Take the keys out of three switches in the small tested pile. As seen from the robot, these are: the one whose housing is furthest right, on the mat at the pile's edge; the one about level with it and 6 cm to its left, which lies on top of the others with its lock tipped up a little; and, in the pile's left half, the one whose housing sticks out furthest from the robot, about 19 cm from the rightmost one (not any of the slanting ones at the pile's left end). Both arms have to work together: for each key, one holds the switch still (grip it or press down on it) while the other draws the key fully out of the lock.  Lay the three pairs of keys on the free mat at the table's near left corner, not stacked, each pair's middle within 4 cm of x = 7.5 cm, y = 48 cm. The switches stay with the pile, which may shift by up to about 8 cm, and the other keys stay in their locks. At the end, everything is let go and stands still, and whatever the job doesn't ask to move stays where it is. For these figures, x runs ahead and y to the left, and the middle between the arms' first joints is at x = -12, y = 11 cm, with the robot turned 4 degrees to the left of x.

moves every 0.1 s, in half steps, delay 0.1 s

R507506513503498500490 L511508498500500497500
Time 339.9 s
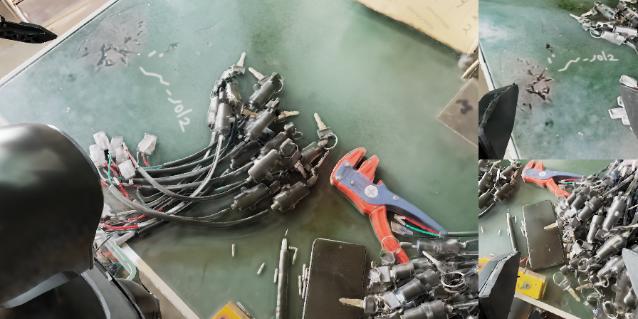C563 R533640258528560575592506461080e493632205 L431645380577559525534494406080e390637329

R515510525506494503490 L523514495500498494500
R523520545508490506485 L546528487496498490492
R527526557510488507490e528498512 L561536483495500489492
R522528562511486506485e526500514 L574540480493500490490
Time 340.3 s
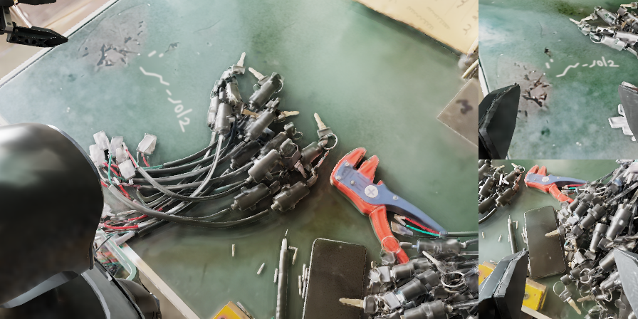C563 R535642263524558578593509465064e496634206 L435647379579555526536493407075e391641329

R517526561511486506489 L578542478492500491494
R512520554511488503494 L569538479492502494500
R507522554508488503489 L570536478490502495495e521524511
R503522555507488502490 L573534478490502498495
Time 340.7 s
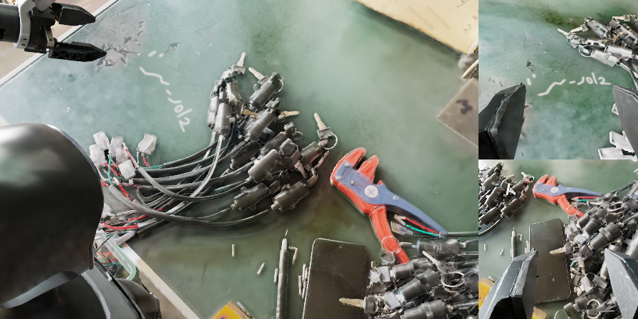C563 R538646271517554582595513472052e500634209 L446653377582551525535489407068e394647330

R501520554507488502494 L570530475490502498500
R493520559508486500490 L571530477487504501495
R485522566508486500490 L573530475486504502495
R484518556507488499494 L560526479489504502500
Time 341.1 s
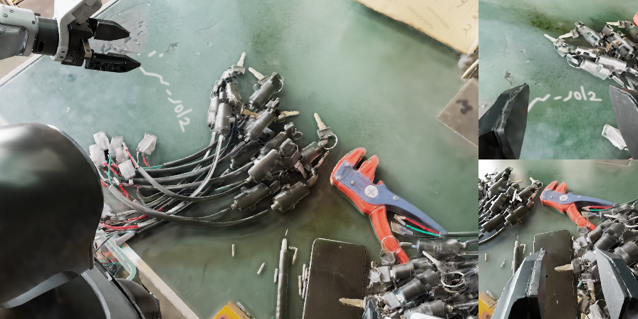C563 R539650282510550586597516479036e504636212 L460657374583551523535484408061e401651334

R474518557504486499489 L556528478489504505495
R464518564504484496490 L557524479490504507495
R463514560504486496494 L554518479490504504500e532498519
R456516555504486496490 L553522478487504507495e531496518
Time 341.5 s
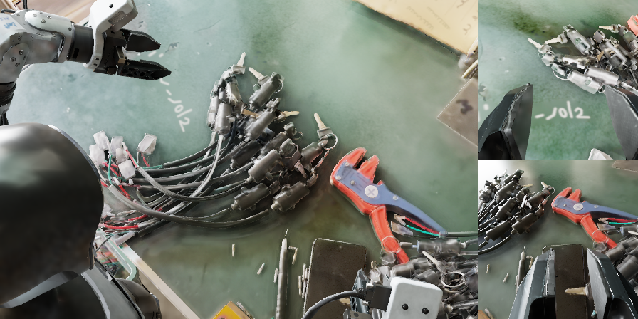C563 R535654292505547588598516487023e508639216 L470660372582553520534480408056e409654338

R449516556504486496490 L559516478489504505495
R450512555506486495494 L560512476489506502500
R447514555503488494492 L560520474487506507495
R444518558503488492493 L569520471487504507495e560504515
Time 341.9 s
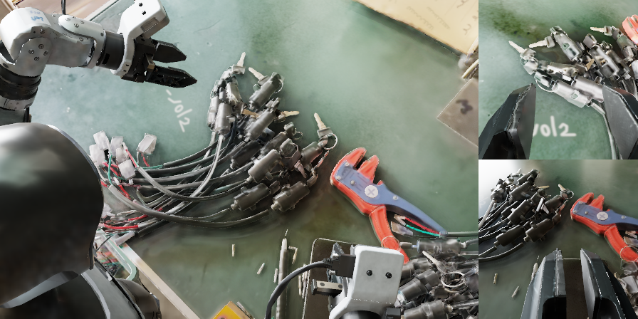C563 R529657300500545589599514493014e511641219 L479662369582556516534476409052e415654340

R455514545503488494500 L559516472489506505500e545498510
R458516543503488494495 L560516468490506504500
R462516544502490493495 L569512465491504503500
R459514547503490492500 L573510461490504501500
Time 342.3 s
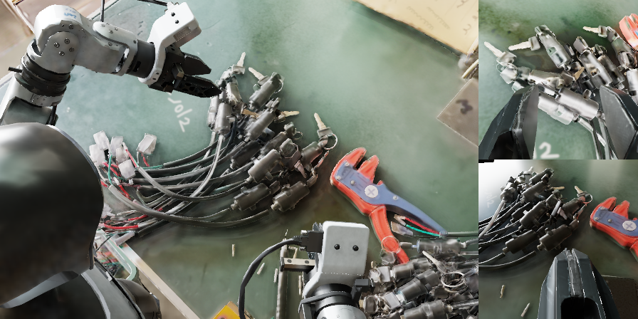C563 R521661309496544590599511499000e514645225 L490666366579560512535471411048e425655342

R459520547503490492500 L566512460491502503500
R459526550502488490500 L568512455493502501500e548506490
R457524551502488490500 L572508448492504500500e544504489
R472516535500492492500 L553500463
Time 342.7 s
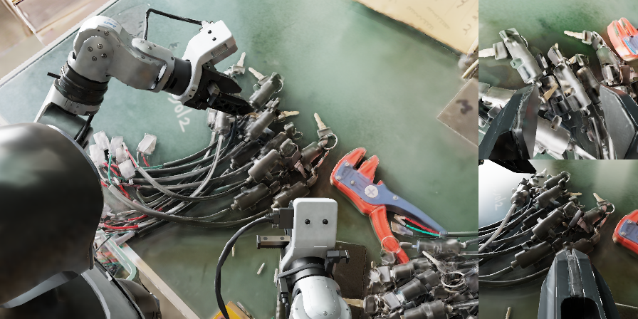C563 R514664318492542590600508506000e516651232 L501669360578562509537467413048e436658340

R476516530502494493500 L548498460497504497500
R479512530503494492500 L541496464499502496500
R478510535504492493500 L544494459497504494500e514502495
R484506529504494493500 L536492469500504494500e504496502
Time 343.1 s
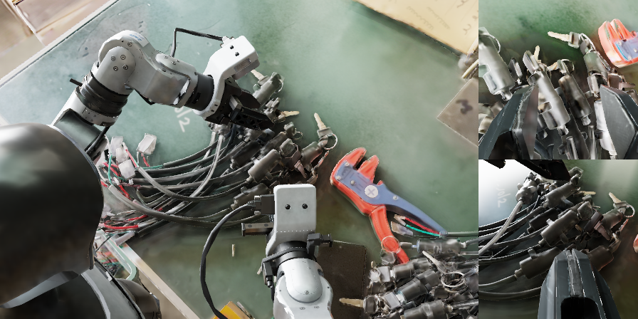C563 R510669323489543589599506509000e516655238 L507671355578562509538464414048e440659338

R485502525504494493500 L532492470
R487496518504494493500 L528492471499504496500
R490492515506496495500 L523490472499504496500
R491492517506496495500 L522488477500504494500e504496502
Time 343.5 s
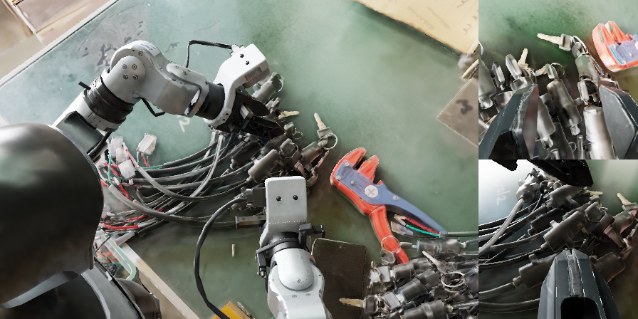C563 R508671326489544589599504511000e515656241 L511672353578562509539464415048e440659338

R488492519506496495500 L522490477500504494500e503496503
R490492518506496495500 L521490475502504496500
R490492518506496495500 L522490471500506494500
R492490515506496495500 L519488474500506494500
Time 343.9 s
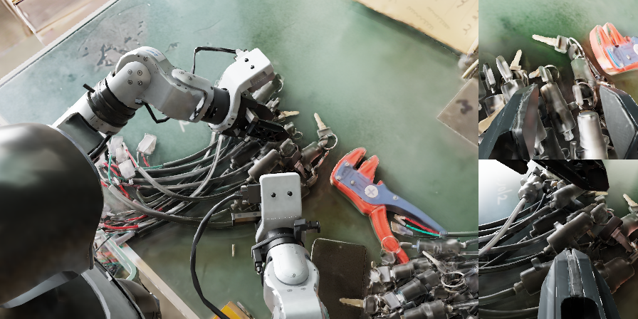C563 R507673328488544589599503512000e515657243 L512672351578562510540464416048e440659338

R494486511506496497500 L515488481500506494500
R496484507506496497500 L512488486502504496500
R496482507506496497500 L510488488502506496500
R496482507506496497500 L510488488503506497500
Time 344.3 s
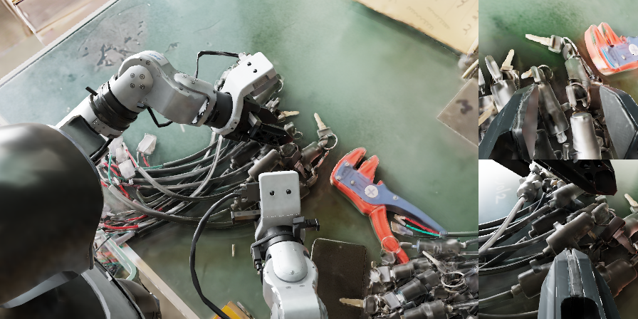C563 R507674329488544589599502512000e515658244 L513673350579561510539463416048e441660337

R496482507506498497500 L510488488503506497500
R496486504 L507490490
R496488504 L504492493
R497492503 L503494497
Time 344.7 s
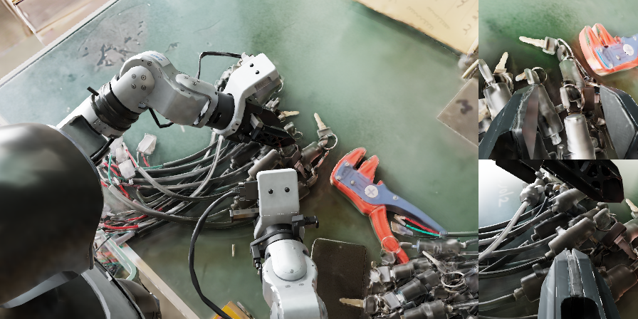C563 R506672330487543589599502513000e515658244 L514672349579560509537463415048e441660337

R500494503 L503496497
R500498500
hold
hold
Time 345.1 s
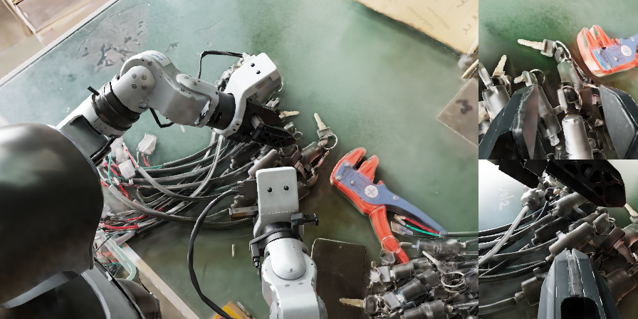C563 R506671330487542590599501513000e515658244 L515671348580560509537464414048e442659337

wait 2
R500502511 L496510498496494504472
R496502523 L493520498493490510472
R495506532 L496528496490484515483
R496518534 L500532497488480517500
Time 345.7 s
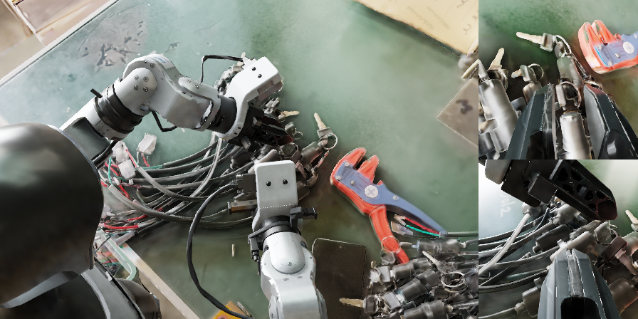C563 R505670332487540591599501514000e515658246 L515672347578562509539463416022e442660337

R498524527 L504528496490482515500
R498528518 L504524499493486513500
R500526508 L503520500495490510500
R498522504 L501514499497492506500
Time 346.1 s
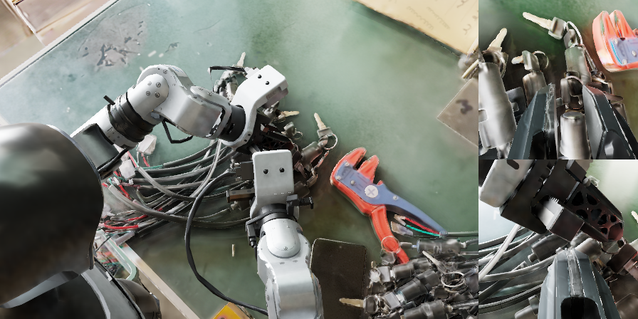C563 R505673337488542590599501513000e514660251 L515677347571570513551462423020e446661334

R499524501 L500508500e512508486
R497530500 L500504500e510506488
R497530500 L497504506
R499530499 L494506511
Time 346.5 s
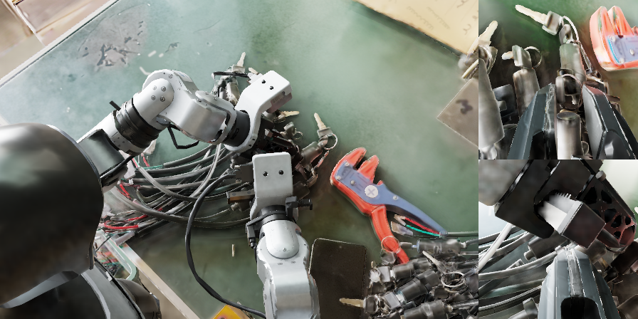C563 R505676338488541591599501513000e513661251 L516678345570570512552461424020e447662332

R497526497 L497506506
R497524494494498500500 L498504504
R496524493493498501500 L500504503500500500480
R497524491493498501500 L500502500500500500480
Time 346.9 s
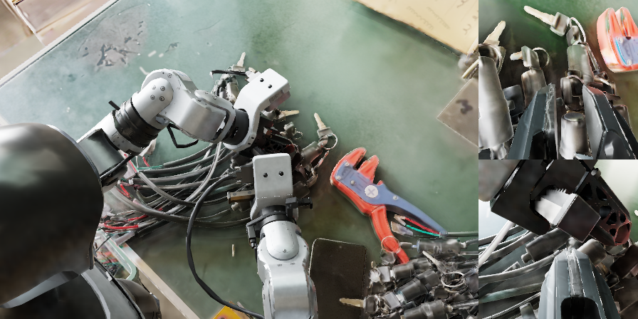C563 R505677339488538592599500513000e513661251 L515679346569571514553462424015e447662332

R496524490492498500500 L500500500500500500492
R497524491492500500500 L499500501501500501495
R497522491492500500500 L499500501500500500495
R497518491493500501500 L499500501500500500495
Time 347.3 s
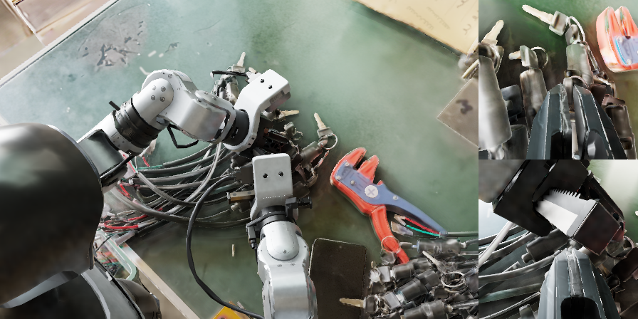C563 R505677339488538592599500514000e513661251 L516679346569571513553462424006e447662332

R499516493493500501500 L501498504
R499516493493500501500 L503496506
R499516493493500501500 L505494506
R499516493493500501500 L507492510501498499495
R499516493494500500500 L508490512
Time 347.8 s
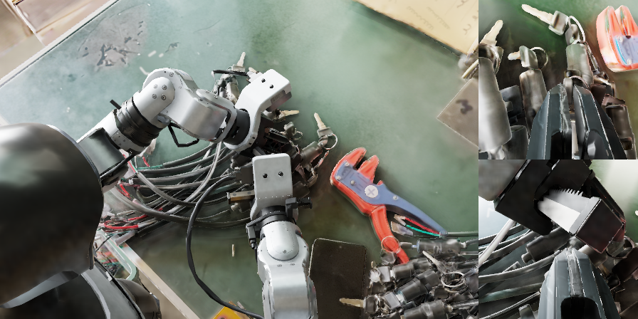C563 R505677339488538592599500513000e513661251 L516679346569571512553462424006e448662332

R499516493494500500500 L511488514504496496495
R497516494494500500500 L509478516506496492495
R497516494493500501500 L509468516510494488495
R499502493493500501500 L508454514512496481495
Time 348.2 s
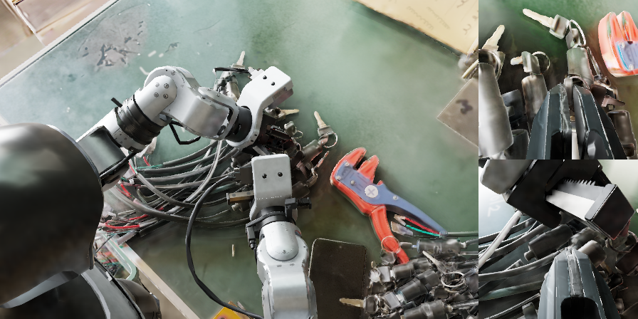C563 R505677339487538592599500514000e513661251 L516678348570570515554463424006e448661333

R500488494 L507450513512500481495
R500478494 L501456510509504483495
R501466499 L500464508507506487495
R503458494 L503474503505506490495
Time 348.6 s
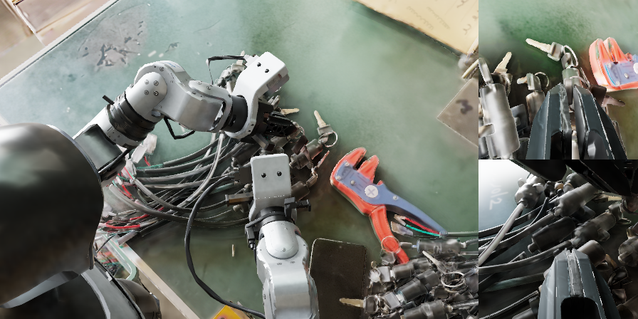C563 R504678337487543589599501514000e513661251 L517672350575563519551463423006e447661334

R503448492507500499500 L503484500503504494495
R503448497513500499500 L504490499
R503452494513500499500 L504492499
R503460492511500500500 L503494500
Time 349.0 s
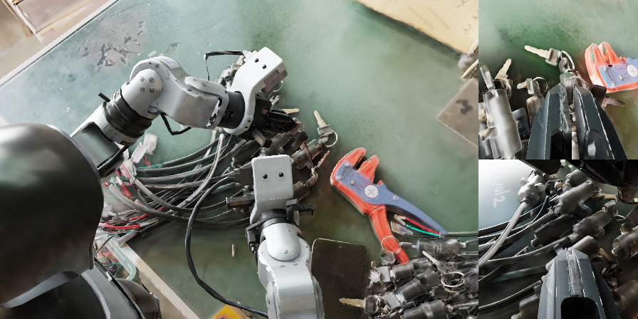C563 R505675334487546588599501514000e515659250 L517669351577561519548463421006e446660334

R503460489510500499500 L504494499
R502462493511500500500 L501494499
R503464497511500500500 L501496499
R503468497510500499500
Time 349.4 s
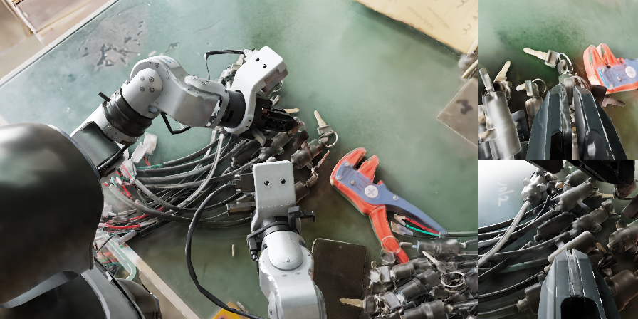C563 R505673331487546588599501514000e515658247 L517669351578560519548463421006e446660334

R503468497510500499500
R503468494510500499500
R503468497511500500500
R501470501510500499500
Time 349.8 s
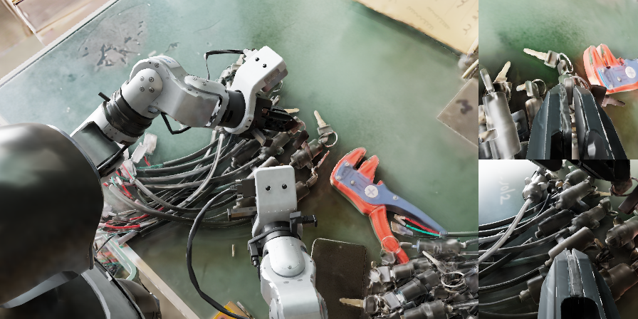C563 R505672329487546588599501514000e515658245 L517669351578560519548463421006e446660334

R501472507510500499500
R501474507510500499500
R503474509510500499500
R503474509510500499500
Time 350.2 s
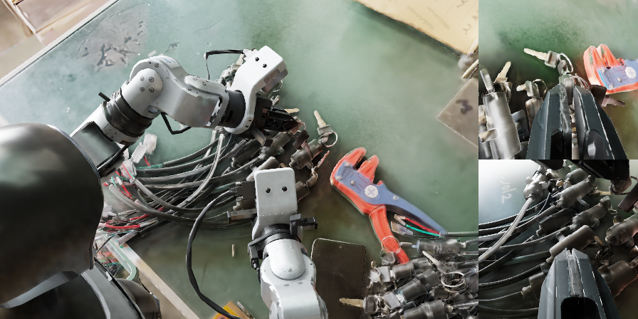C563 R505671328487546588599501514000e515658245 L517669351578560519548463421006e446660334

R501478507508500500500
R503484506507500499500
R501492504
hold
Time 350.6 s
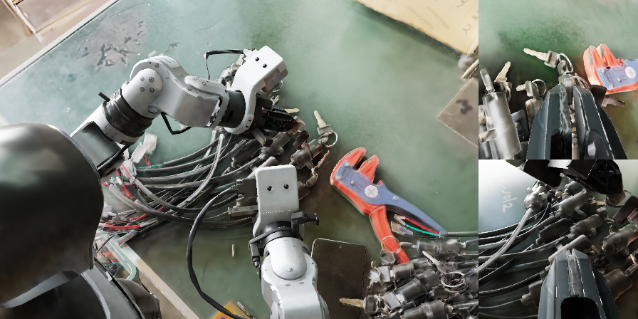C563 R506669329487542590599501514000e516657245 L517669351578560519548463421006e446660334

hold
hold
hold
R506504489500502503500 L487498512
R512506481501506504500 L475496523496500498495
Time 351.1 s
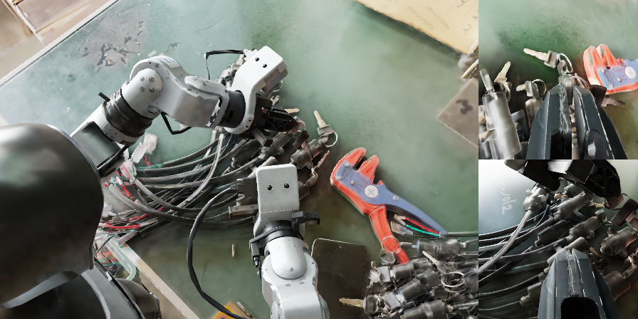C563 R506668329488542590599501513000e515657244 L517669351578560519548463421006e446660335

R522508465504510507500 L455494537494502497495
R530504458507512507500 L441496545493502496495
R526500467505510506500 L449500537494502497495
R521494475506508503500 L449496534
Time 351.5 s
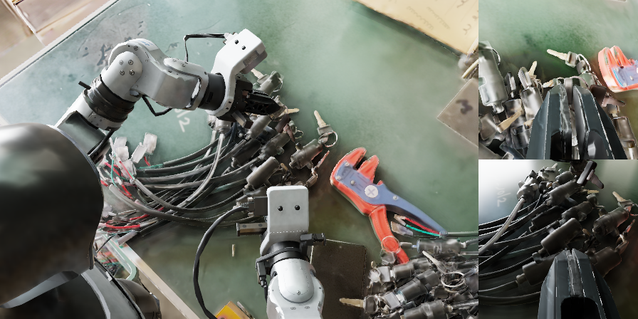C563 R509671323491541591600505508000e513658237 L510668358578559519548462421006e440659338

R519496477504508504500 L445496535
R521500472504510504500 L431498546
R518498478504508504500 L428498543497498500495
R513498482503506503500 L424500544e429478512
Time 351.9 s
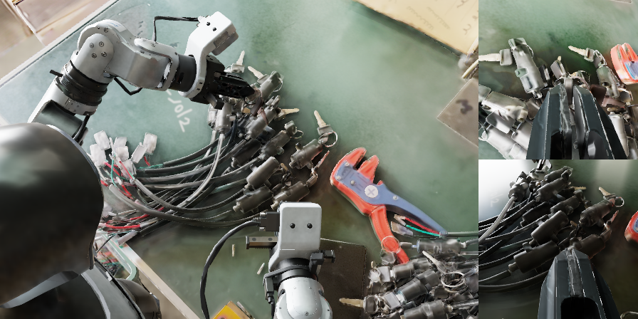C563 R512671319494538592600507503000e511657232 L500667364579558517546460421006e432657341

R512498483 L422500546501494501495e425474508
R506500489 L422498540504492502495
R503500494 L427500530504494502495
L421496536506492503495
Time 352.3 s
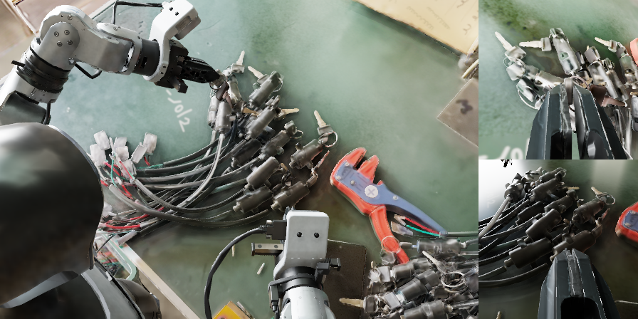C563 R514670317496537593600508501000e510657230 L487667371578560519549461422006e420653342

R500502497 L417494540510490505495
R500502497 L414496537510490507495e430466484
R500502497 L417496534510490507495e431464482
L420492534510492507495
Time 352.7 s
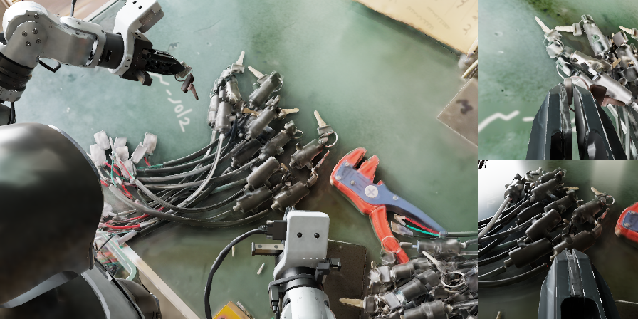C563 R514670317496537593600508501000e510657230 L473668376574563524554466423006e409650340

L421492533508496506495
L435492531508496506495
L435490531508496506495
L430494530505498509495
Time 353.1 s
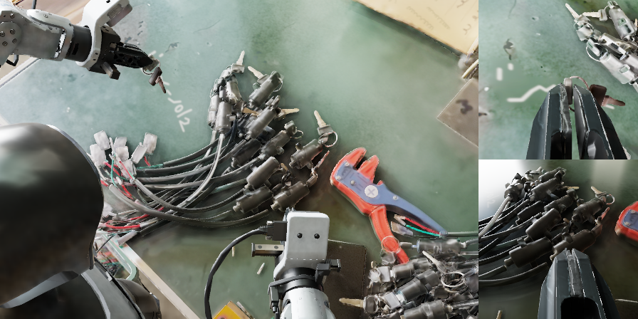C563 R514670317496537593600508501000e510657229 L461669379572565526555470422006e401644337

L415496536504500513495
L418494536504504513495
L418500533502506514495
L417504531502506517495
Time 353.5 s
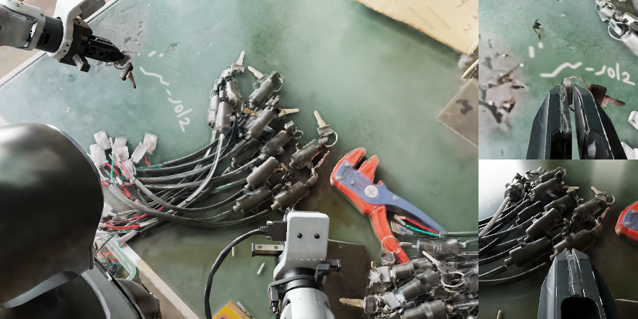C563 R514670317496537593600508501000e510657229 L449670382568570523554473420006e397638335

L423516529501508518495
L430526525498506521495
L440530518497504520495
L452534513498502518495
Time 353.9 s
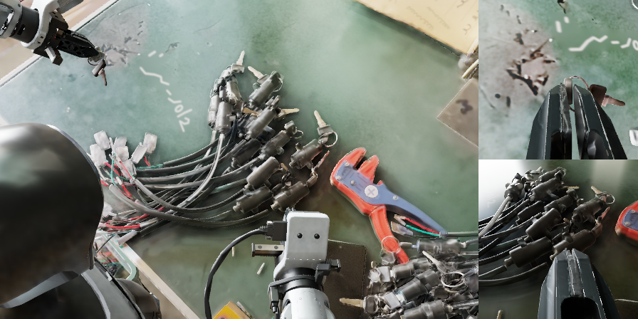C563 R514670317496537593600508501000e510657229 L439673385563575518551477417006e396633335

L462532509497502517495
L470528509497500514495
L473528506497498514495
L473524503498496513495
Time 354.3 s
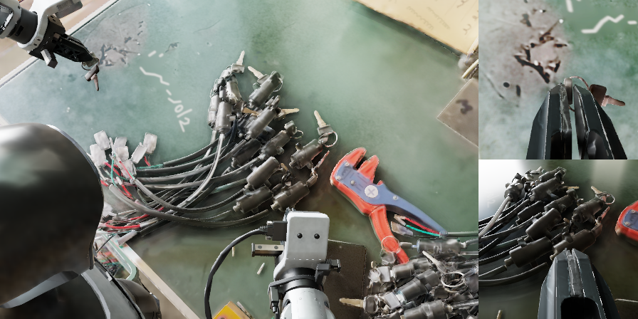C563 R514670317496537593600508501000e510657229 L435678386559579514550478416006e398633336

L476520504498496510495
L480514508500496508495
L483516508501496507495
L481514507500496506495
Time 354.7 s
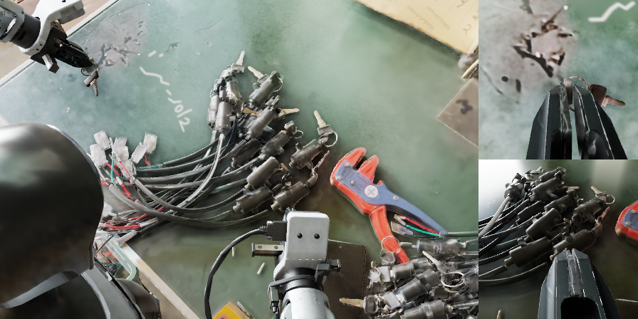C563 R514670317496537593600508501000e510657229 L435681386557581513550478416006e398634337

L481510507501496504495
L480506508501496504495
L481502507503496506495
L481502507503494506495
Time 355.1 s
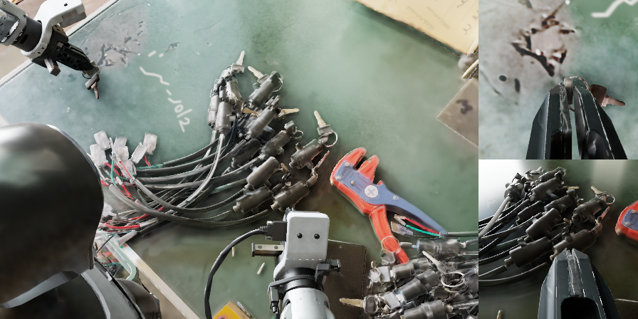C563 R514670317496537593600508501000e510657229 L435683385557581513550478416006e399636337

L481500507503494506495
L486496508501496504495
L484498507
L483498508501494504495
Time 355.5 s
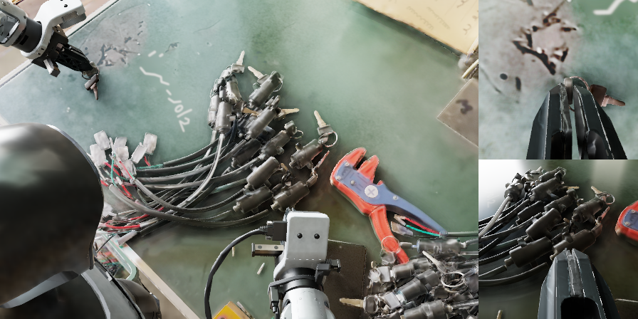C563 R514670317496537593600508501000e510657229 L434683386557581513550479416006e398636337

L483500505
L491496505
L497496503
hold
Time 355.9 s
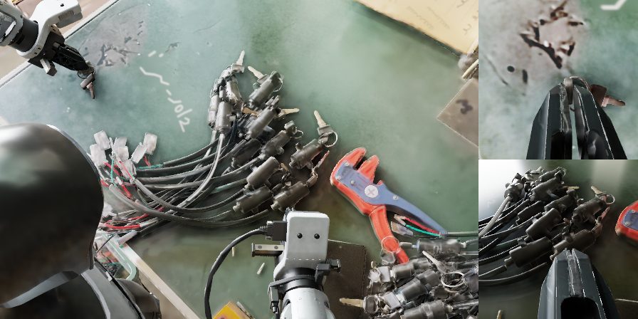C563 R514670317496537593600508501000e510657229 L433683386555582514552480417006e398635337

hold
hold
L500500500500502500514
L500500500499502499510
